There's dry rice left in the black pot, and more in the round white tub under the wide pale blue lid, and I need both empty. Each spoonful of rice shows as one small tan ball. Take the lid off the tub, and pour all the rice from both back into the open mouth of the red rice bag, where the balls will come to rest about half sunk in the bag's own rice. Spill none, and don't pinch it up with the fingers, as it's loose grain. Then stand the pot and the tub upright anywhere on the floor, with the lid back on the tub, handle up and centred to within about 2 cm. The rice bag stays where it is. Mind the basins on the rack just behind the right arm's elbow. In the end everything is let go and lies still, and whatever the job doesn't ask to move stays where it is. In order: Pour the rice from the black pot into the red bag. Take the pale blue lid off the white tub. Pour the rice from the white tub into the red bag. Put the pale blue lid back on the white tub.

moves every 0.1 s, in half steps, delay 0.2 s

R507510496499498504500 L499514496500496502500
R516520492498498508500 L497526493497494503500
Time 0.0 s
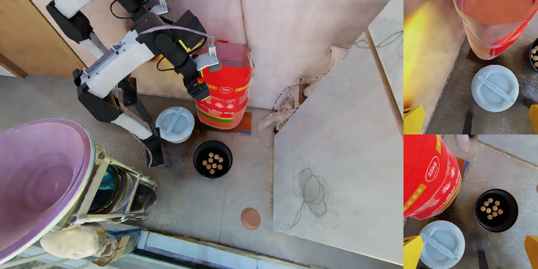C564 R496621355545589511521502402094 L454611414544589514525503403094

R529542480495496513500 L495550486495486505500
R537560474494492515500 L495560485493480503500
R539568472496488516500 L490568483493476504500
R536570471499486514500 L487566485493472503500
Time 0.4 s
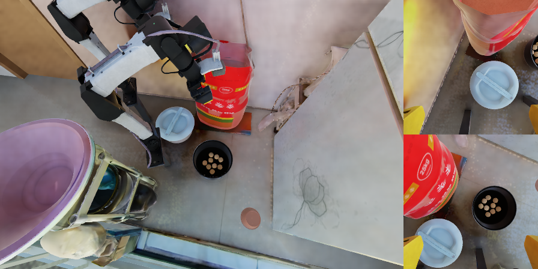C564 R500627351540591508520500402094 L454620412538591513528502404094

R531570472500484510495 L489566485493470503495
R527570472500484510495 L489566485493470503495
R523572471500482508500 L491568486493468503500
R524572469501484506500 L489568485495468503500
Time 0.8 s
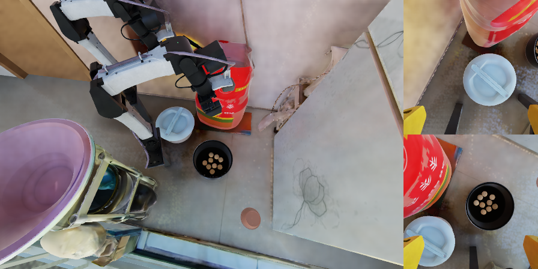C564 R505639345532594509524500403090 L452633408531594513538501407090

R522574468501484506500 L491568486495468503500
R520572468501484506500 L491570486495470503500
R518574467501484504500 L493574486495470505500
R516574467501484502500 L491578486494470507500
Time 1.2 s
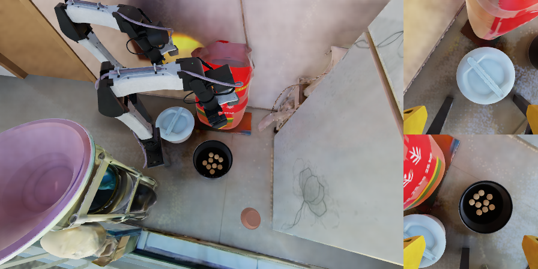C564 R509651338529595510529501404090 L451646404526596513549499413090

R514574466501484502495 L494580484494470507494
R514574466501484502495 L492580482494470507494
R514576466501484502500 L490580481494470509500
R512576468502484500500 L488580481492470508500
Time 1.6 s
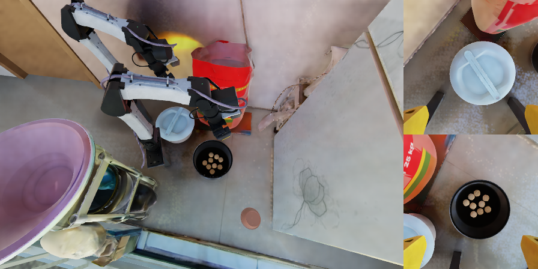C564 R512664332527596511534501406086 L450659401520597513560499420084

R510576467502484500500 L489582479492472508500
R508576467502484500500 L487582476491472510500
R508576465502486500495 L488582474491472510500
R508576467504486501495 L488582474489472510500
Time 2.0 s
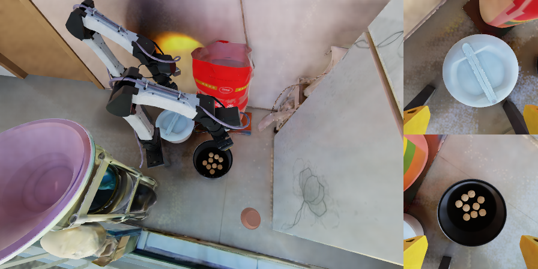C564 R515677325526596513540501408085 L450673398514598513569499428084

R508576467504486501500 L485582476489472510494
R508576467504484499500 L483582475491472512494
R508576467504484499500 L481582475491472512500
R507576469504484499500 L484582474491472512500
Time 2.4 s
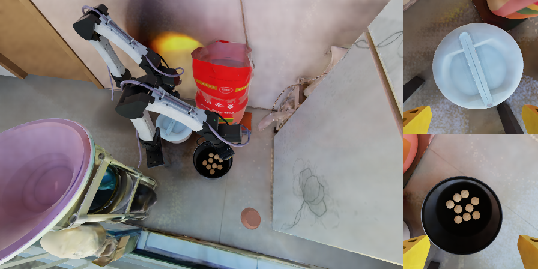C564 R517690318526596514544501410081 L449687395508599510578500437079

R507576469504486499500 L483582475489472510500
R507576469502486499500 L483582475489472510500
R505576468502486499495 L479582475491472512500
R505576468504486499495 L479582475490472514500
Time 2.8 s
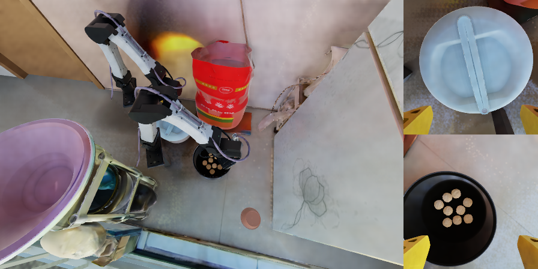C564 R519702311526595516549501413081 L448701391503600506585501447079

R502550482504488499500 L482554481493480511500
R506544483505490497500 L484536488494484507495
R517536481502490492500 L493524488495488503495
R515542479503492495500 L492526490497490503500
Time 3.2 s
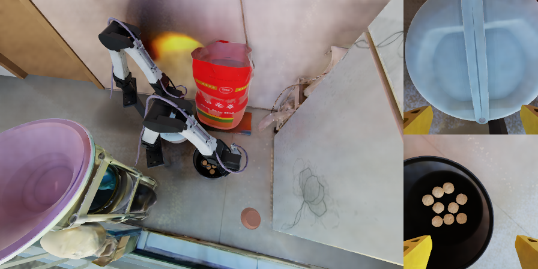C564 R518713307524595518553503415077 L446711389497600503590504456076

R514526485503494497500 L489520493499492506500
R522516485501494494500 L493512494499494504500
R526512484502494490500 L497506495
R525514483502496490500 L499504496
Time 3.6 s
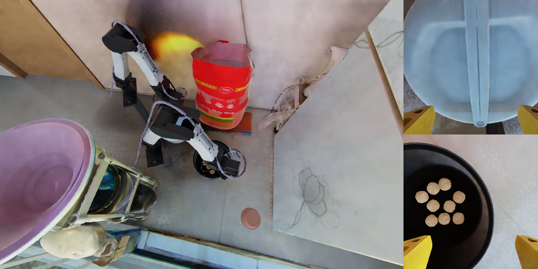C564 R517720304522596519555504417077 L446713388496600502591505459074

R520514486501496494500 L499504496
R521512489501496494500 L499504496
R524510487502496492500 L501502496
R522510487502498492500 L503500497
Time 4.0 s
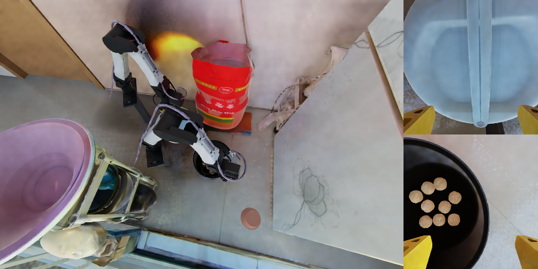C564 R518723303522595520557504418077 L445714388495600502592505460074

R519508488501498494500 L505500497
R521506491501498494500 L503500497
R520502492502498492500 L504500499
R518498492502500492500 L504498499
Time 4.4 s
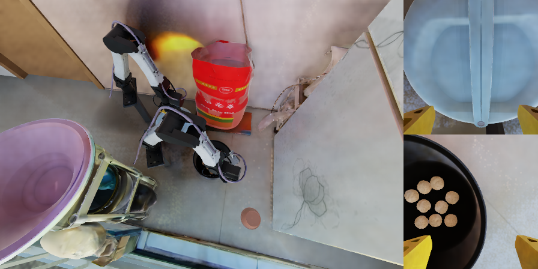C564 R519725301522595520558503419077 L445714388495600502592506461074

R518496494501500494500
R515498495
R515496495
R515496495
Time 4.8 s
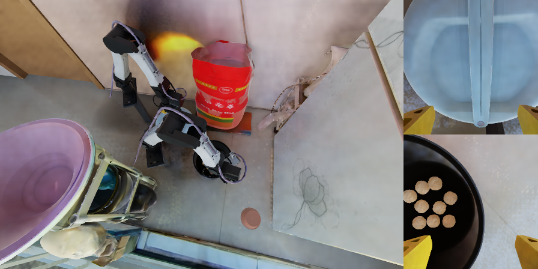C564 R519725301523595520558503419077 L445714388495600502592506461074

R513498497
R509498498
R504500499
hold
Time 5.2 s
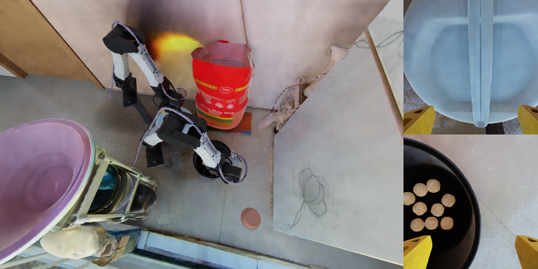C564 R521725301525595520558502419077 L445714388495600502592505461074

hold
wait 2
R500514498 L500510498
R500528498 L500522498
R499554498 L499546498500500500493
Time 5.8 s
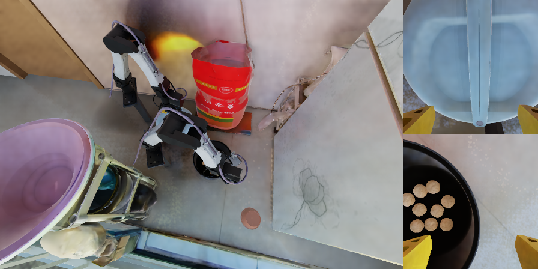C564 R521725300526594520558502419077 L446714388495600501592505461074

R495570497 L495564497501500502493
R493580496 L491574496501500504492
R493582496 L491576496501500504495
R495566497 L493566496501498502493
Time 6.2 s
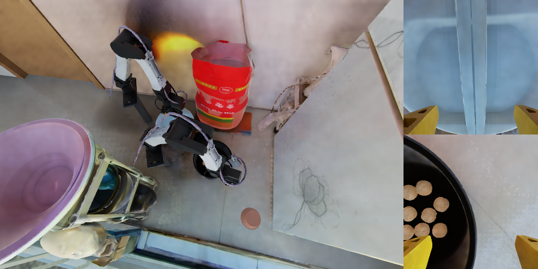C564 R522736299526594520558501419077 L447724387496600501592504460065

R497550497 L493558496501498502495
R498524500 L492536498
R500508500 L492522500
R500500500500500500460 L494510501
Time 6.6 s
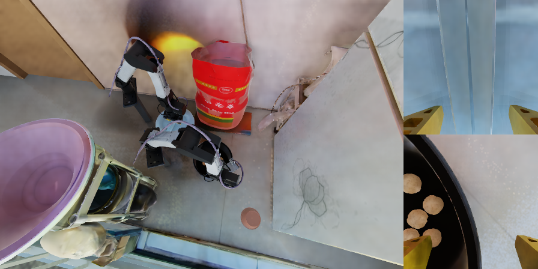C564 R521746299525595520558502419077 L447733386496600501592504460058

R500500500500500500460 L494506501
R500500502500500500460 L494504501
R498500501500500500462 L494504501
R498500501502500500474 L494504501
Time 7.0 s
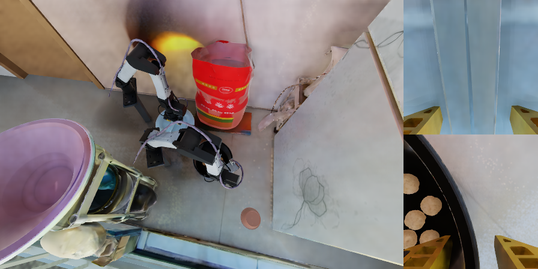C564 R521746299525595520558502419026 L447734386496600501592504460058

R494502501 L492504500
R494502501 L494504501
R496502501 L494502501
R496502501 L495502503500500502460
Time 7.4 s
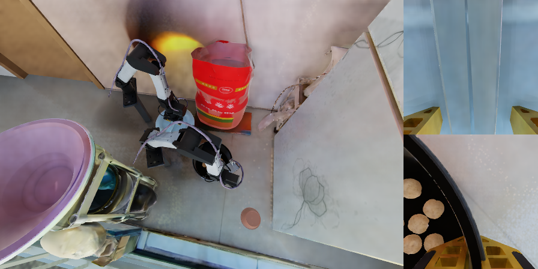C564 R522746299526594521558502419005 L446734386496600501592504461058

R496502501 L496500501500500502460
R496502501 L495500503500500500463
R496502501 L495500503500500500474
R496502501 L495500503500500500474
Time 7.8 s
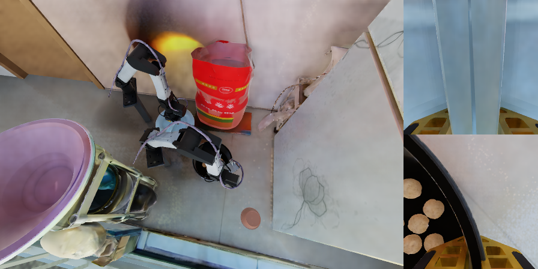C564 R522746299526594521558502418005 L446735386496600501592504461027

L495500503500500500474
R498496501 L495500503
R498492501 L495500503
R500478500 L495494503
R502466500499500498496 L495490503
R504458501 L497488503
R506452499 L497484503
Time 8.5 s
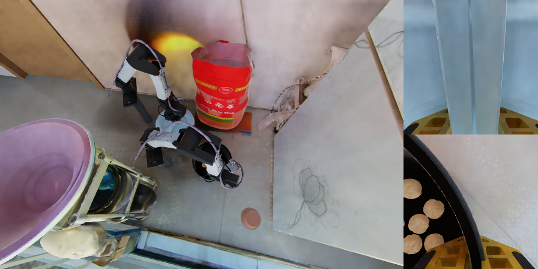C564 R521746299525594521559502419005 L446735386496600501592504461027

R516440500497504493496 L500474502
R525428498498504489496 L498462501
R531430499499504487496 L502460500
R535438500501504486496 L514462495
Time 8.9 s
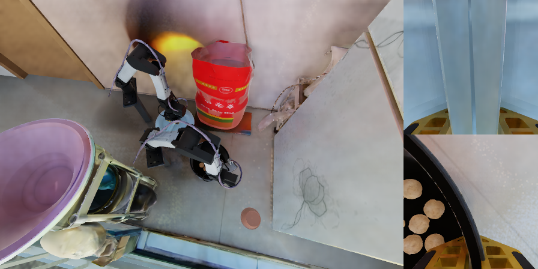C564 R517744299522596519559503419005 L444734387494600502592507461027

R534450502503504488496 L523468491497500493490
R530456505503504488496 L518472492497500493490
R530456505505504489496 L518474494497500493490
R530456505505504489496 L521476491497500493490
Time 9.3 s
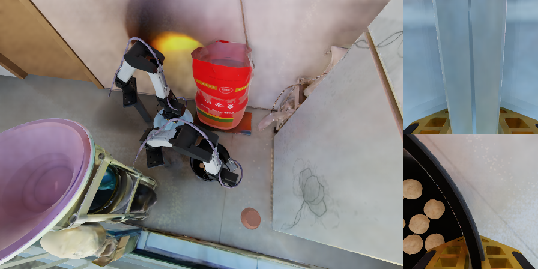C564 R518742298522596518559502419005 L444732387492600503592508461027

R530458503505504489496 L523476491496500493490
R523468506504504491496 L516484494
R512482509505502495496 L507492497
R502496509
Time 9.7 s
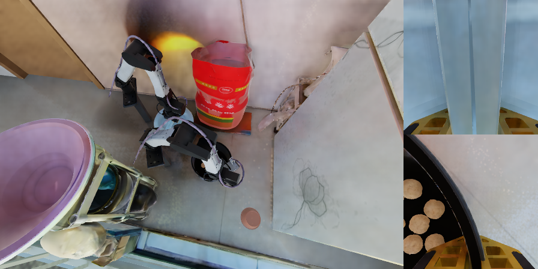C564 R522737297527595518557499418005 L446730386496600501592505461027

R498502508
R499502506
hold
hold
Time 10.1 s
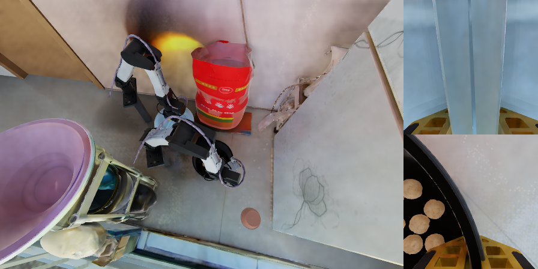C564 R522737298528594519557500418005 L446729386496600501592504461027

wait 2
R500488500
R502474500498500500496
R508444500497502495496
R519418498494502490496
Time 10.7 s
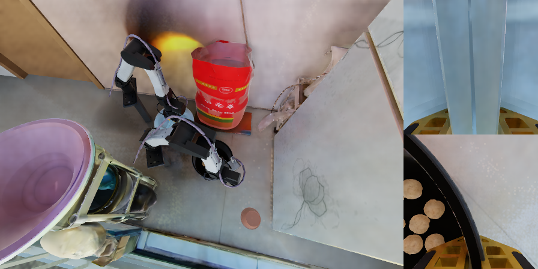C564 R521736299526595520557502418005 L446729386496600501592504461027

R524406495494504490496
R524406495492504490496 L494492499500502500490
R519412496492506490496 L489486495500504500490
R517416498492506492496 L485480494500506500490
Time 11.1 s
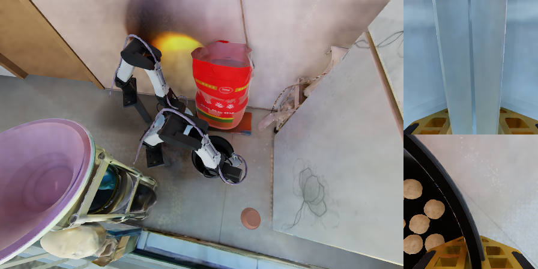C564 R523722300530594519557499418005 L446729386496600501592504461027

R519402498492506492496 L455462483500518500490
R525386500488508489496 L424446472498528500490
R534384496487508485496 L413450467495536497490
R541390491486508482496 L422466467493536494490
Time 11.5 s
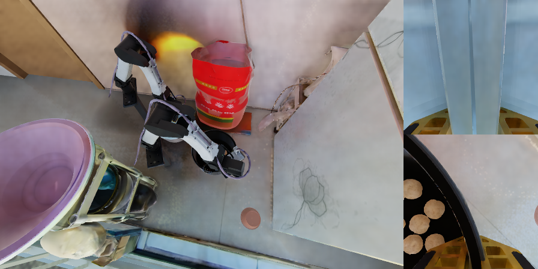C564 R523708302531593518556497417005 L440722383497600501589503454027

R542398487488510483496 L422486473493538496490
R540400487488510483496 L423496471491540494490
R542394487486510482496 L421498471493542494490
R546388488486510480496 L419498470497544495490
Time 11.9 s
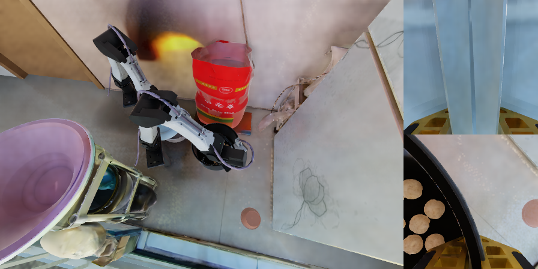C564 R525694304536592514554492416005 L426717377500600496577497436026

R548384487485510478496 L420498473501546496490
R546384486485512476496 L424500474501546496490
R544382488485512476496 L427500479503546497490
R542382489485512476496 L430500483503544495490
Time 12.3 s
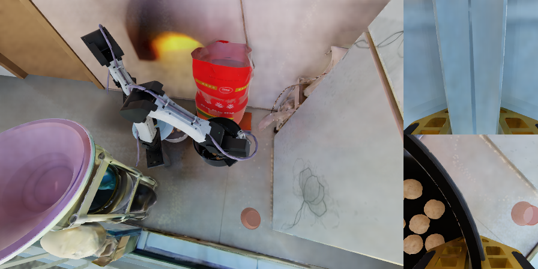C564 R528680306541591510551487415005 L411716371500600494555495417026

R544380490485512476496 L431500486504544493490
R544376490485512476496 L432502492504544491490
R542374489484512474496 L437504495506540491490
R541372491484514472496 L441504498508538494490
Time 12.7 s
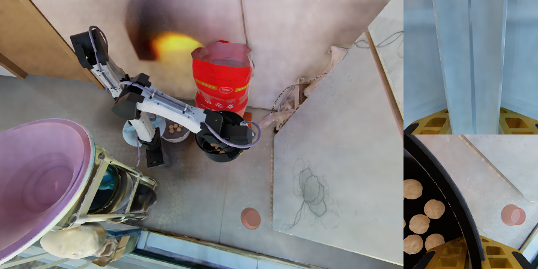C564 R530667308545589507548482414005 L397715367500600494528495404026

R539370493484514472496 L451504499508532494490
R538368495485514470496 L457504498508530494490
R538368495485516470496 L463504489505526495490
R536366496485516470496 L454508485507532496490
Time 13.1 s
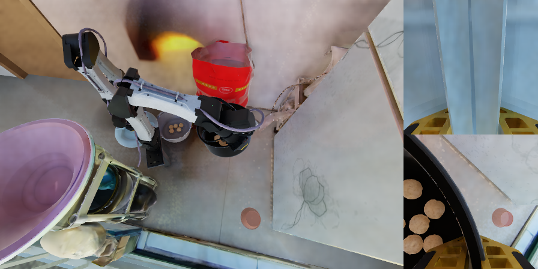C564 R533653311552586502545475414005 L386715367499600498504498400026

R534366496485516468496 L444516487509538496490
R531364499486518466496 L436532491509540496490
R527362500486518466496 L437544495511540498490
R526360504487520466496 L449562500509532498490
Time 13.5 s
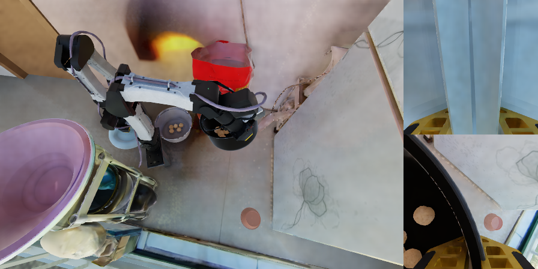C564 R536640314558581498540469414005 L375716365499600501482501402026

R524358504488520464496 L456574494504526499490
R524358504488522462496 L463580499504522499490
R519360507489522460496 L478586507507516497490
R516360510489522460496 L490590508505510497490
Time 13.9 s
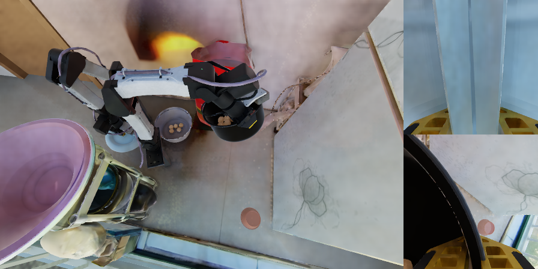C564 R538627320565576494535463414005 L366726364500600502467502406026

R514360511489522460496 L498592510505506497490
R511358513489524458496 L501594515505504497490
R511360513491526459496 L503596515507502497490
R509368513491526459496 L504594517507502497490
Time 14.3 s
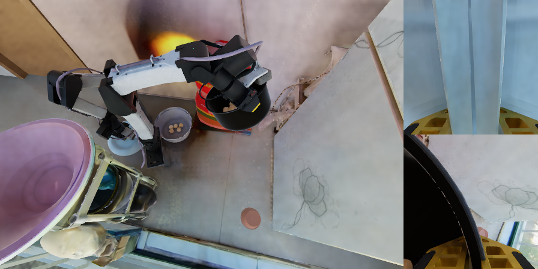C564 R539614327572569491530457415005 L364740363500600502463502407026

R511374515493526459496 L506584518
R512382519493528459496 L508572518
R512386519495530462496 L508566518
R513394524495530462496 L508556518
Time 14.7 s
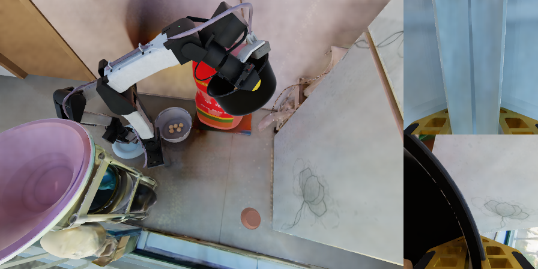C564 R538599336580559490523453415005 L364753363500600503463503407026

R511400523495530462496 L508548520
R509402525495530462496 L508542520
R504402526497530460496 L508532520
R499402529497530460496 L509524523
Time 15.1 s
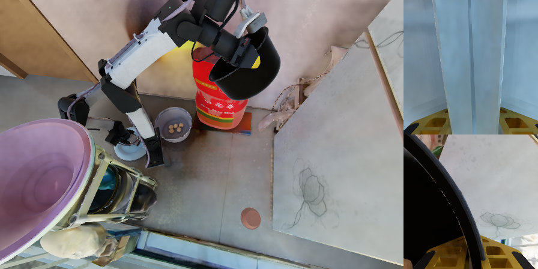C564 R538590347586550488518449416005 L363759362500600502463502407026

R497404528497532460496 L509518523
R496406532498532458496 L509518523505502497540
R493412531498532458496 L509518523505500497540
R491416529499532461496 L509518523505500497537
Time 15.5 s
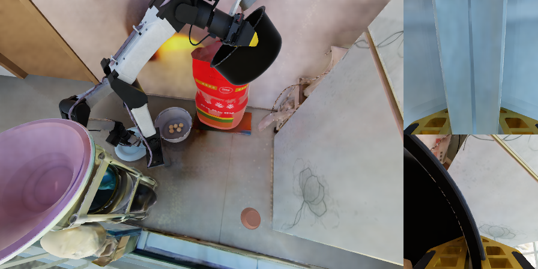C564 R536582360591540487513445418005 L363760362500600502463502407036

R487418530497532460496 L508508520502502499510
R484418531496532458496 L504496511
R480422530495530460496 L502488509
R475432527489530460496 L507458512502498499500
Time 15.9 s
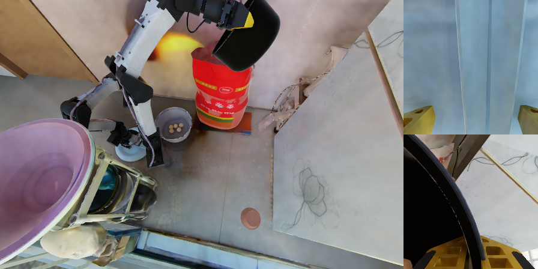C564 R534576374595528487506441419005 L364762363500600503463503407073

R474444525484530463496 L508430508
R475462509480532473496 L505422495498496500500
R470466489476530480496 L517424490497490497500
R467456474481532477496 L536426502499482494500
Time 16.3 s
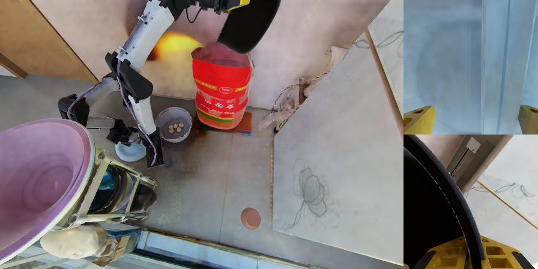C564 R533570388599510488497437422005 L365754365501600504463504407073

R465450467487530478496 L553426512502476490500
R458448461486526480496 L561430510500474490500
R457450463486522480496 L566432507499472487500
R461456466486520480496 L570436508499472487500
